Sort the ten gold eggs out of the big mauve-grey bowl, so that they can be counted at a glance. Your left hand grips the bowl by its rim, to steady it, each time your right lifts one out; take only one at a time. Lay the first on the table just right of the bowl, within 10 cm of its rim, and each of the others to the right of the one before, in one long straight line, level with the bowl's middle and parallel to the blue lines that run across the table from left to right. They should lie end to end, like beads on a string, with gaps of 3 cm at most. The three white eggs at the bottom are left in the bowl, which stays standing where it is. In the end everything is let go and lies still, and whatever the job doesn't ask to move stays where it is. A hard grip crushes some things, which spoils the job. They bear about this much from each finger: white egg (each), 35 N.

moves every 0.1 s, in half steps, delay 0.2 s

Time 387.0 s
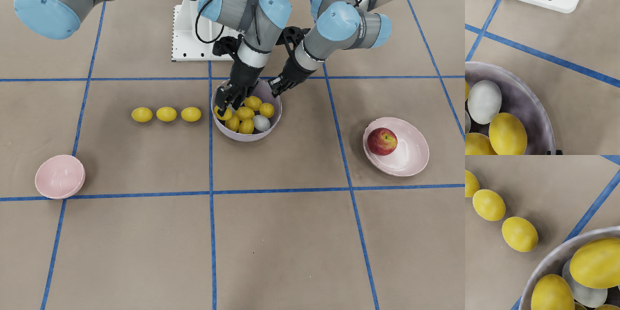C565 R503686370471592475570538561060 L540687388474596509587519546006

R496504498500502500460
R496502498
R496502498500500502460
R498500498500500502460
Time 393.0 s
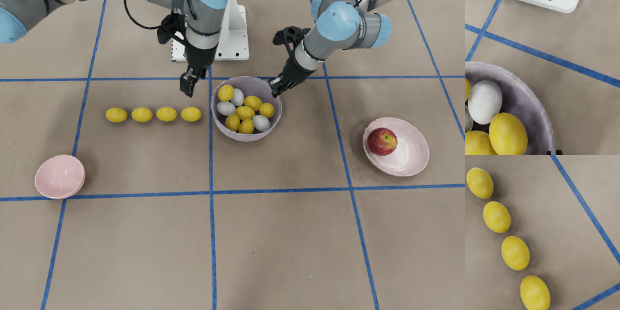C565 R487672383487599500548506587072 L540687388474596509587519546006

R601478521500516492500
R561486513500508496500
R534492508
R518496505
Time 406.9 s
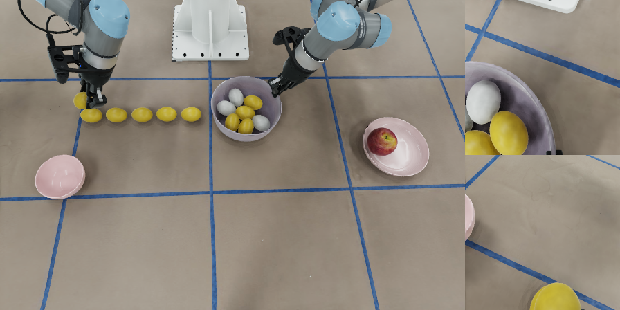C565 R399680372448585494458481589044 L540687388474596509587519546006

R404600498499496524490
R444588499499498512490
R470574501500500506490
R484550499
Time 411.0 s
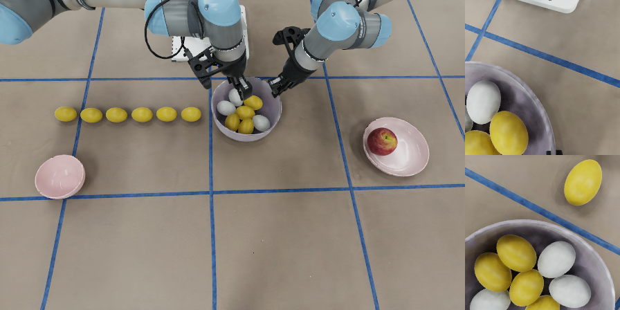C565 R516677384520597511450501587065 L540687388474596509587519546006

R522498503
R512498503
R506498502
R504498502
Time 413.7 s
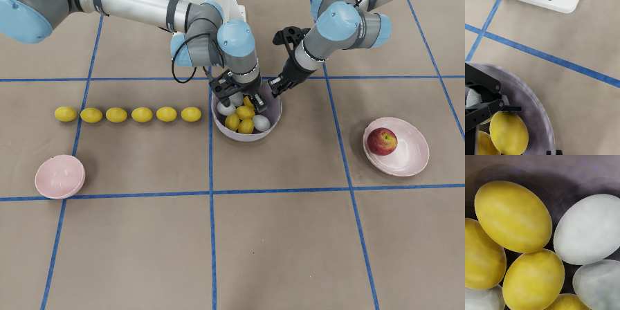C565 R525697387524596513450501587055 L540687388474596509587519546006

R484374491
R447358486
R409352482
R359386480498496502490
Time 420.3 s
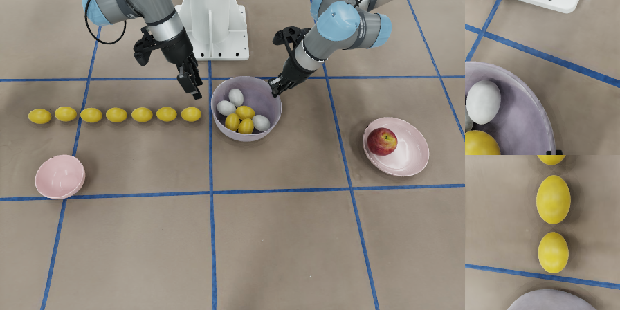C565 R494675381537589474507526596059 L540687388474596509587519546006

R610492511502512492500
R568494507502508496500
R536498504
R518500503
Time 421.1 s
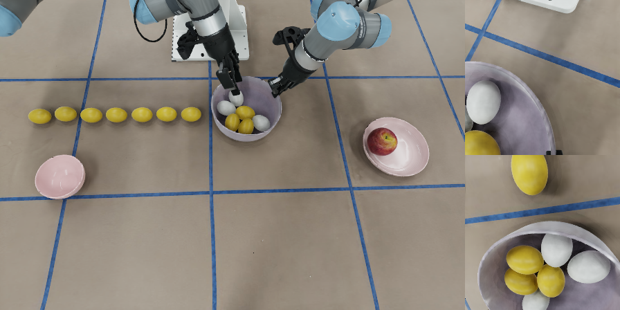C565 R511674383539588472515524596059 L540687388474596509587519546006

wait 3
R510522490500498500500
R521544483500496502500
R535572474
R544592464500496504500
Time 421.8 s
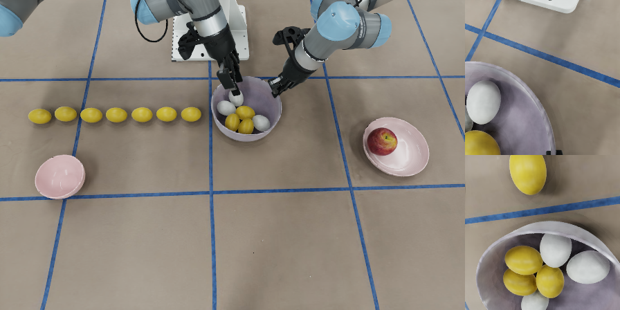C565 R512676383539588472515524596059 L540687388474596509587519546006

R542590466
R537580470
R531566475
R525556479
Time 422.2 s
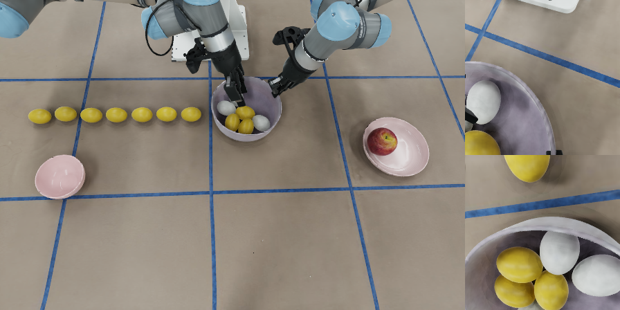C565 R517686379538588473513524596059 L540687388474596509587519546006

R519538485
R513524489
R506510492500500498460
R502502494500500498460
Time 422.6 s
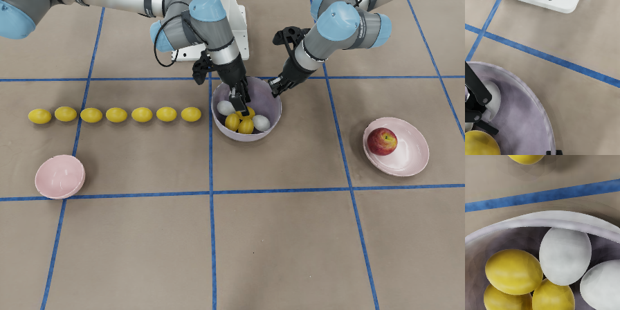C565 R520693377538589473513524596059 L540687388474596509587519546006

R500498496500500500460
R500498496
R500498498500500500460
R500498498500500500460
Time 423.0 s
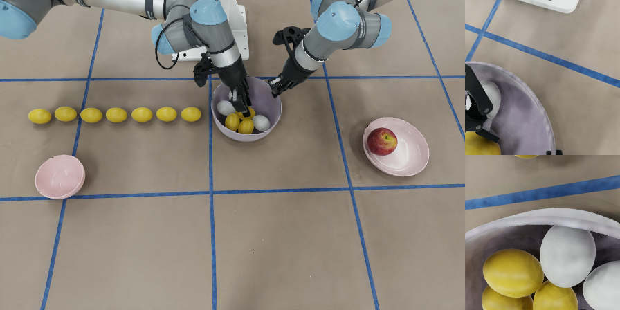C565 R520693377538588473513524596042 L540687388474596509587519546006

R500498498500500500460
R500498498500500500460
R496478502
R492458504
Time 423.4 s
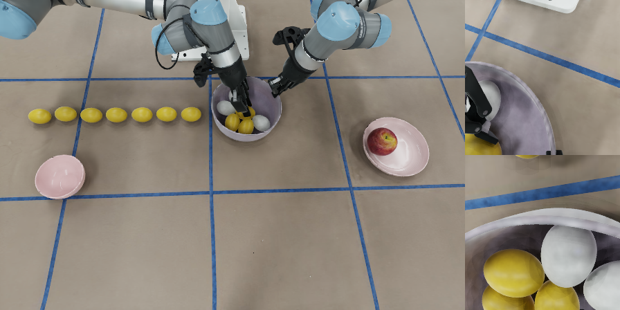C565 R520693377538588473513524596042 L540687388474596509587519546006

R479412511
R465376514
R415376512
R368388508
R324422502
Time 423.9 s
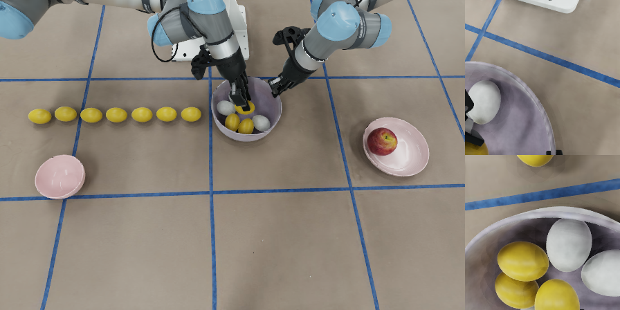C565 R517682378538588473513524596042 L540687388474596509587519546006

R294450495
R278472492500498498490
R270486490502496498490
R266492489502494496490
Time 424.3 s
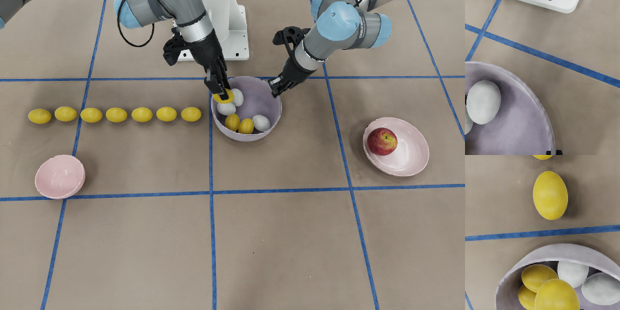C565 R496673378538588473513524596042 L540687388474596509587519546006

R264496489502494494490
R264498489504494494490
R264502489504494494490
R266502489504492492490
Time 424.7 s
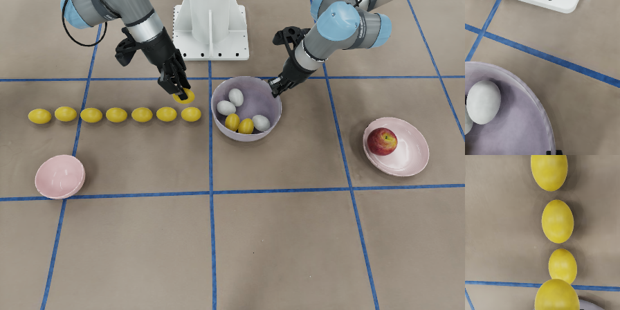C565 R468673376540588475511523597042 L540687388474596509587519546006

R266504489504492492490
R264504489504492492490
R264506489504490492490
R264506491504490492490
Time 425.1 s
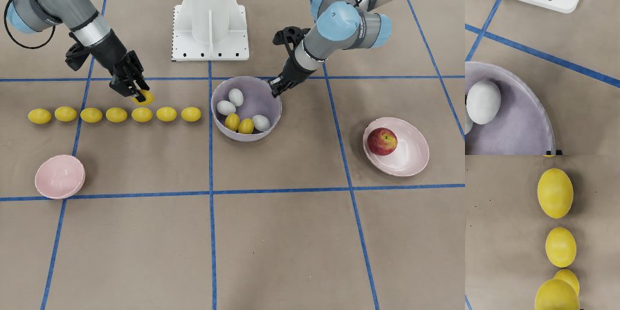C565 R436674374544587478509520598042 L540687388474596509587519546006

R262510491504490492490
R262508491504492492490
R260510491504492492490
R260508491504492492490
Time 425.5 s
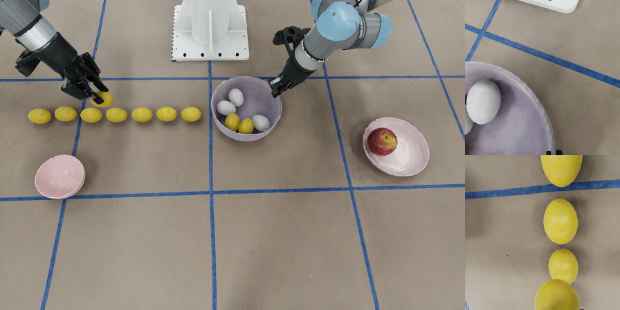C565 R408675372547586481505518598042 L540687388474596509587519546006

R260508491504492492490
R260510491504492494490
R260510493504492494490
R274536494502494494490
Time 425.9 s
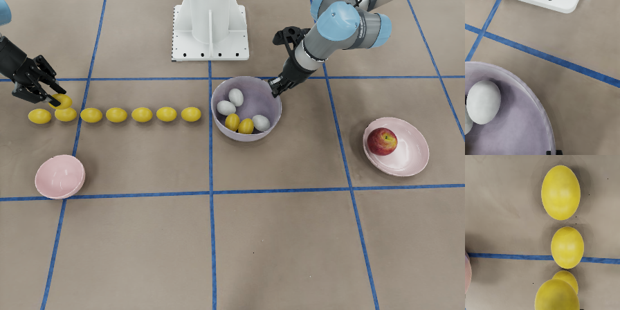C565 R379676370551585485503516599042 L540687388474596509587519546006

R286560494502494494490
R340584497502496496490
R392600499
R438590501
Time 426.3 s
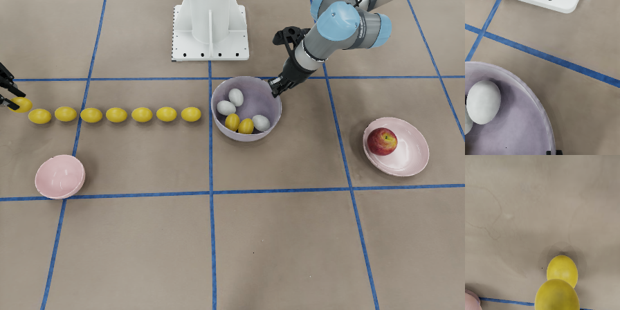C565 R354682369553584487501515599042 L540687388474596509587519546006

R468576503
R486552501
R494532502
R498518502
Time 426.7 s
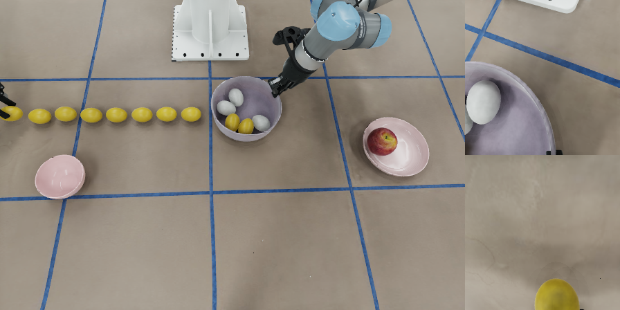C565 R349692369553584487500515599042 L540687388474596509587519546006

R500510502
R500504502
hold
hold
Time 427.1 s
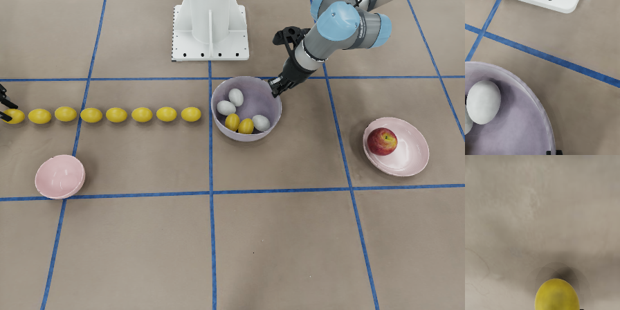C565 R348694369553584487500515599042 L540687388474596509587519546006

hold
hold
R500500500500500500520
R500500500500500500520
R500500500500500500520
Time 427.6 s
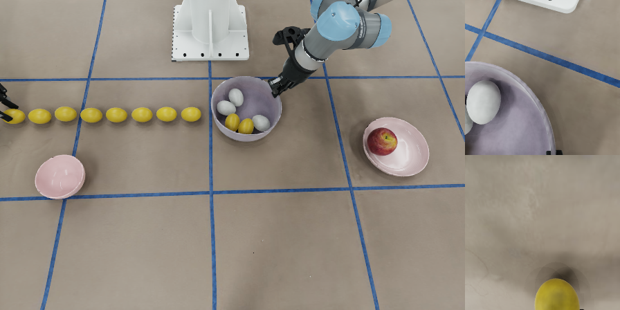C565 R349694369553584487500515599042 L540687388474596509587519546006

R500498500500500500520
R500474500500500500518
R498452502
R542432504498498502500
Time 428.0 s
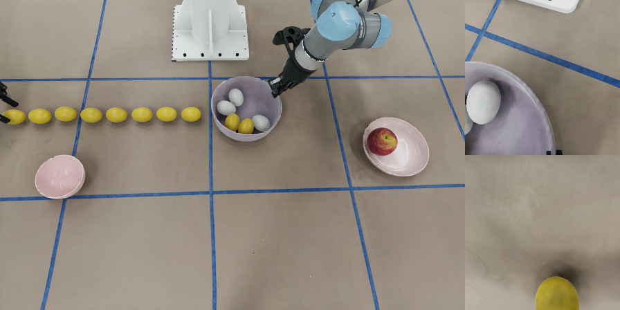C565 R349693369553584487500515599062 L540687388474596509587519546006

R586420504496496506500
R638434504492494510500
R678450504489492514500
R702468505485490517500
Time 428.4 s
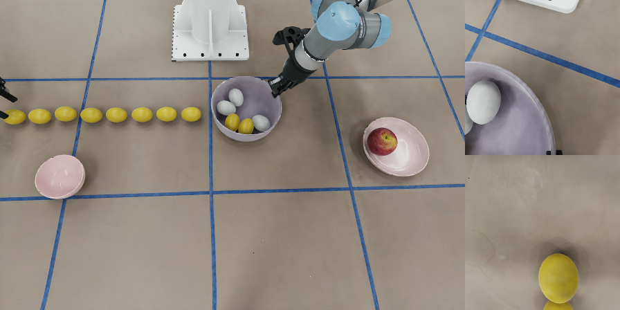C565 R355685369552584487499516599062 L540687388474596509587519546006

R716478504483488519500
R722484506483486521500
R728486504481484523500
R730488504481484525500
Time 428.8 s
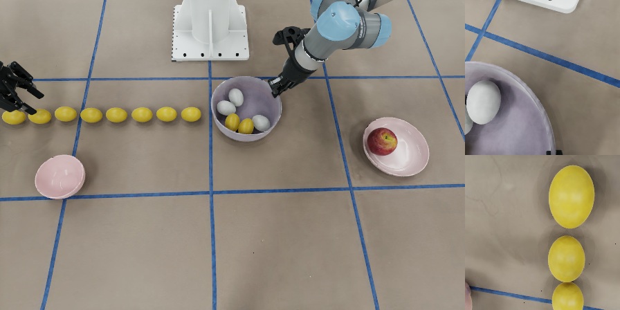C565 R379682369547587484493522597062 L540687388474596509587519546006

R730488504481484525500
R730488504481484527500
R728488506481482527500
R728488506483482527500
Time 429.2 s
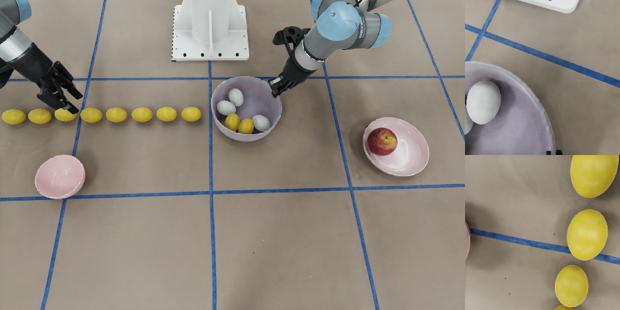C565 R407681369539590480485528595062 L540687388474596509587519546006

R728488506483482527500
R728488504485482527500
R730486504485484525500
R730486504485484525500
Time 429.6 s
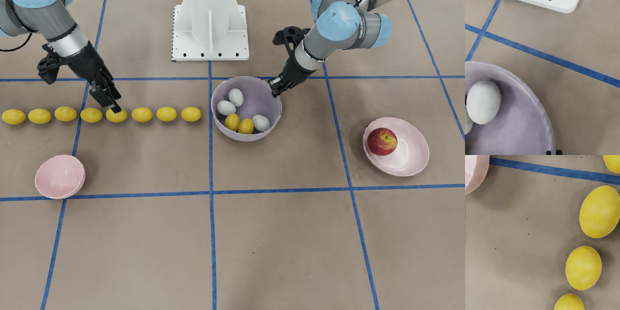C565 R438679370529592475473533591062 L540687388474596509587519546006

R730488504487486523500
R730490504489488522500
R730488504491488518500
R730488504493492514500
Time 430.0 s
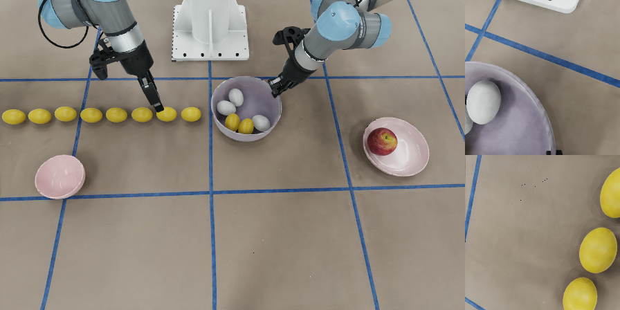C565 R462678370522593472465535587062 L540687388474596509587519546006

R730488504496494508500
R726488504498496506500
R722488504
R688490505
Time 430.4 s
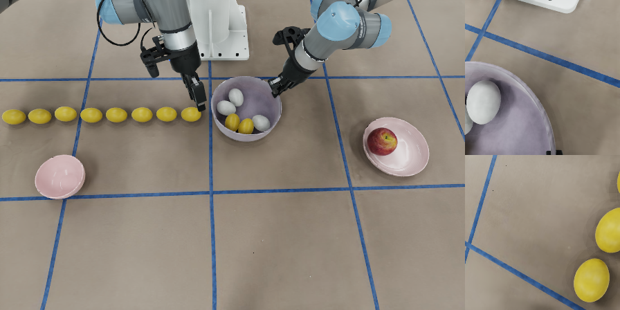C565 R493677370518594470461535585062 L540687388474596509587519546006

R654492503
R604494503
R564496501
R534498502
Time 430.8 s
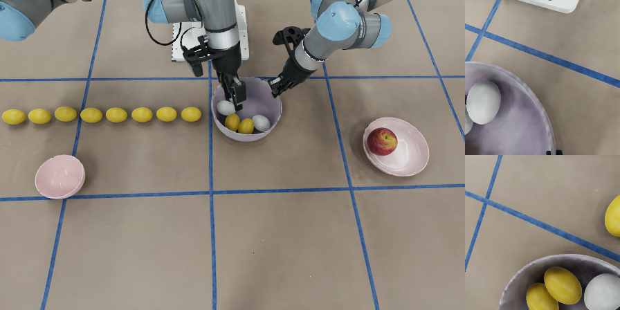C565 R513676371518594470460535585062 L540687388474596509587519546006

R518500501
R508502500
R500502500
R496502500
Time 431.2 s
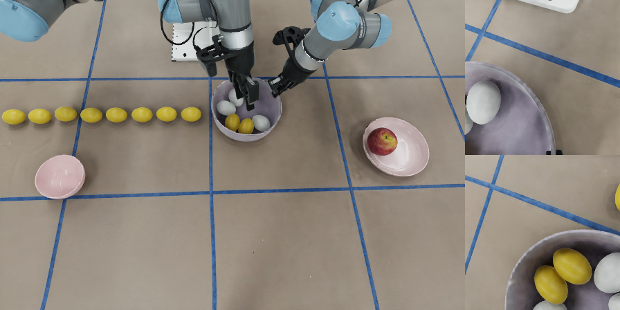C565 R517676371518594470460535585062 L540687388474596509587519546006

R494500500
R494500502
R494500502
R494500500
hold
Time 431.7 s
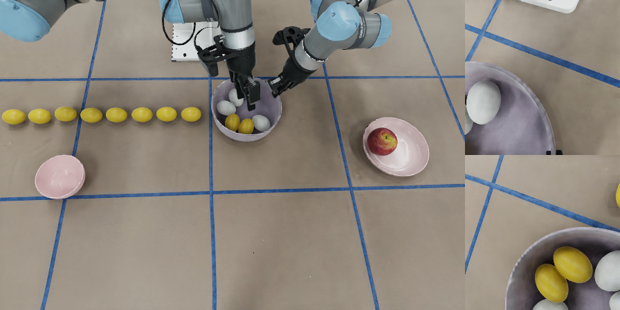C565 R517676371518594470460535585062 L540687388474596509587519546006

hold
hold
hold
hold
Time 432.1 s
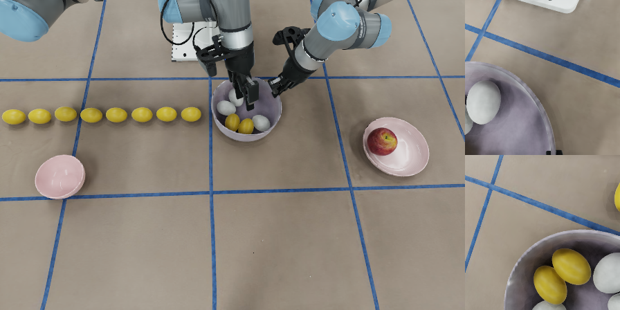C565 R516677371518594470460535585062 L540687388474596509587519546006

R506524490500502500500
R513548483500504500500
R519580473
R524600465
R522598465
R519588469
R515572475
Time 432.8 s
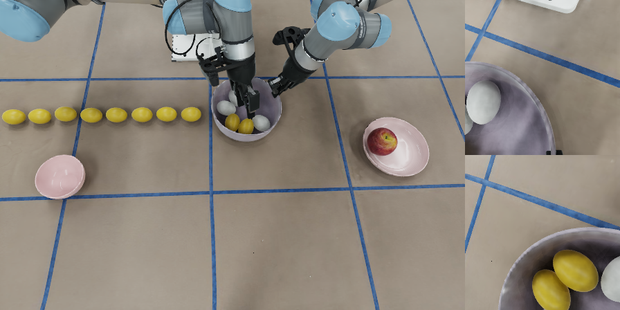C565 R518686368517594470461535585062 L540687388474596509587519546006

R513560479
R511542484
R507528488
R504514494500502498460
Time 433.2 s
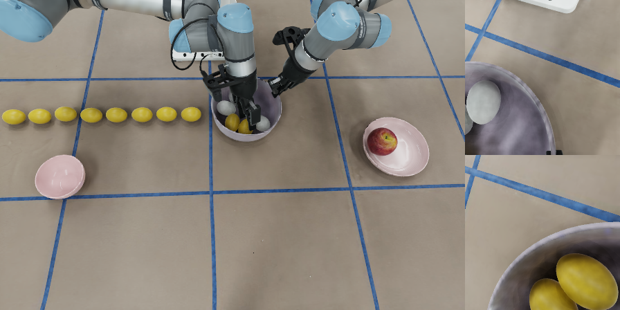C565 R519694365517594470461535585062 L540687388474596509587519546006

R504504496500502498460
R502500498500502498460
hold
R502500498500500500460
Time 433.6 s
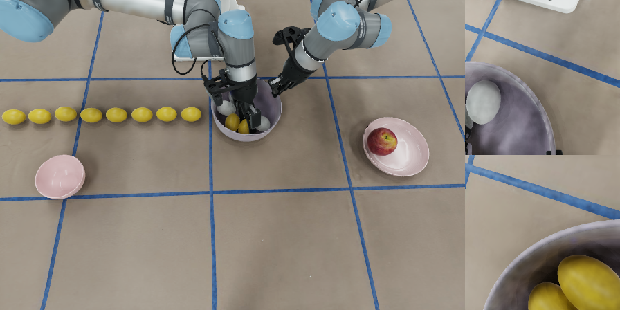C565 R520696364518594470462535586049 L540687388474596509587519546006

R500500498500500500460
R500500498500500500460
hold
hold
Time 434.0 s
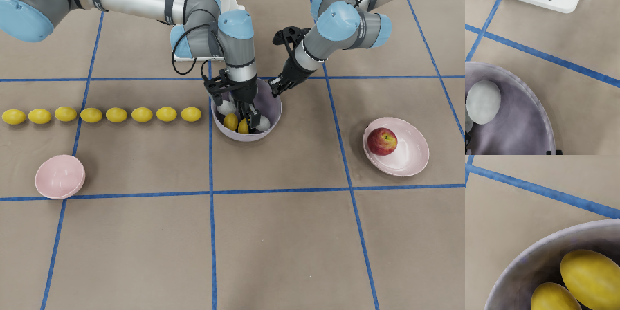C565 R520696364518594470462535586049 L540687388474596509587519546006

R500480502
R500460506
R499414512
R497376516500502500490
R453364518502508502490
R409362518506514504490
R355398513508522506490
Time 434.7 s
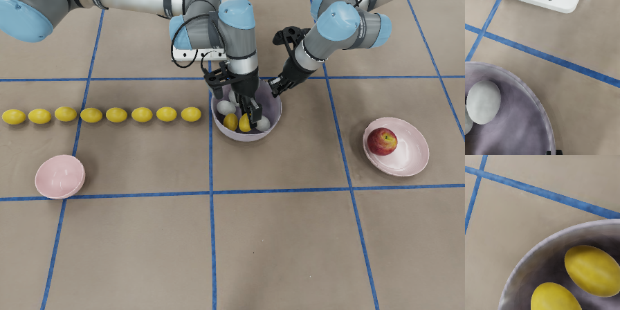C565 R520685365517594470462535586049 L540687388474596509587519546006

R315432510510526506490
R289462506512530507490
R276480504512532509490
R268492503514534509490
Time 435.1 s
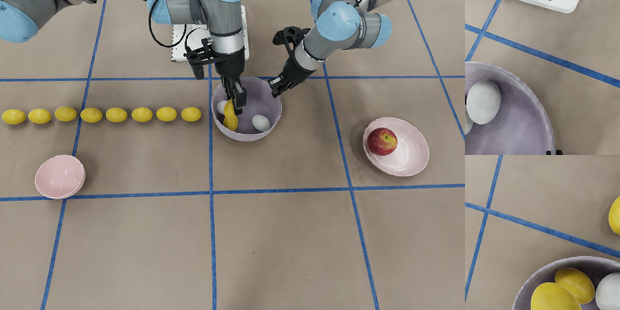C565 R503674366513595471470531590049 L540687388474596509587519546006

R266496503514538511490
R264502503514540511490
R264504503512542511490
R264508503511542513490
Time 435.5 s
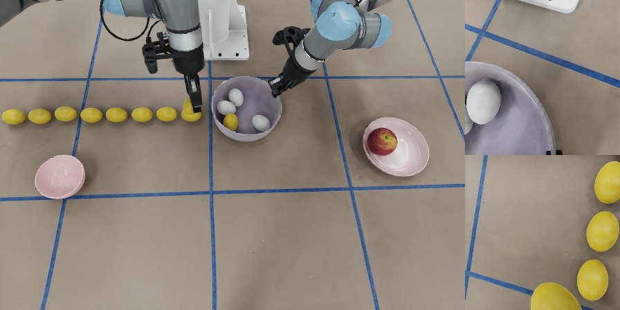C565 R475673367505597475482525595049 L540687388474596509587519546006

R264510503511544513490
R264512503509544514490
R264512503509544514490
R266512503507544514490
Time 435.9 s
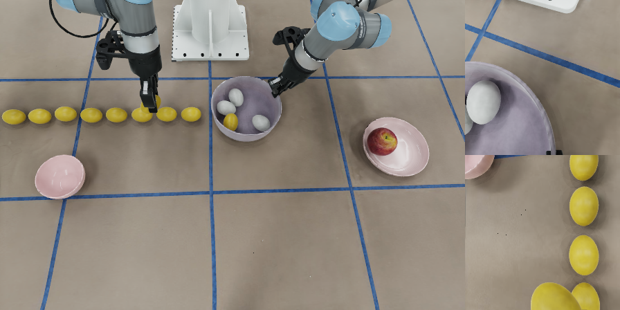C565 R446674367496598480498520598049 L540687388474596509587519546006

R266512503507546514490
R266512503505546516490
R266512503505546516490
R266510503503544516490
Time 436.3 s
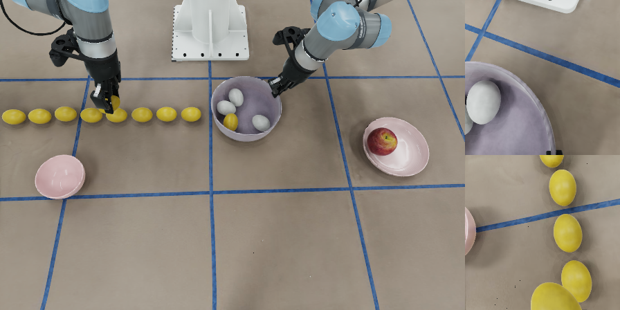C565 R418676367487598485515517597049 L540687388474596509587519546006

R266510503503544516490
R266510503501542516490
R266512503501540516490
R266512503501538516490
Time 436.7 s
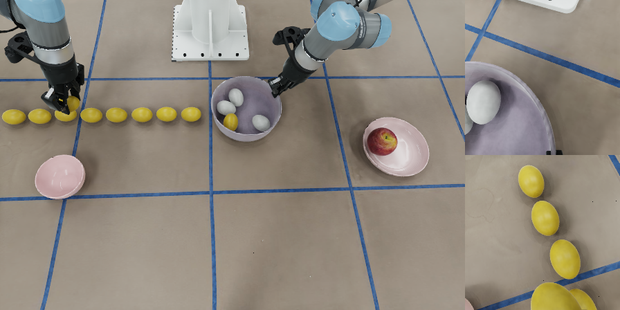C565 R386678366476597490534518592049 L540687388474596509587519546006

R266512503499538516490
R266516503499536516490
R266516505499534516490
R284546504499530514490
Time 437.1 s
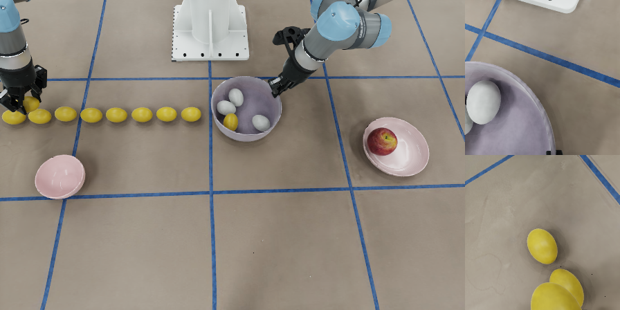C565 R362679366470595494545520587049 L540687388474596509587519546006

R302572505497528514490
R356590505498520510490
R402598506500512506490
R444586503500508504490
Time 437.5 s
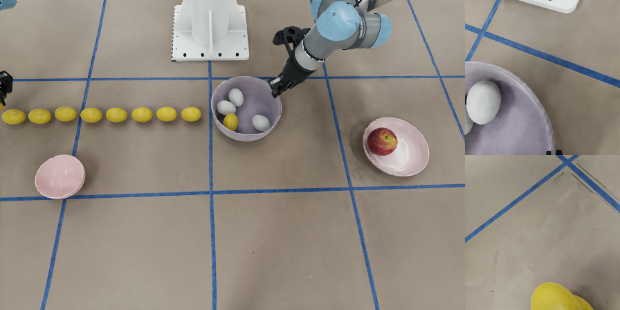C565 R337685366464593497554523581049 L540687388474596509587519546006

R470574505
R486550503
R494532502
R498516502
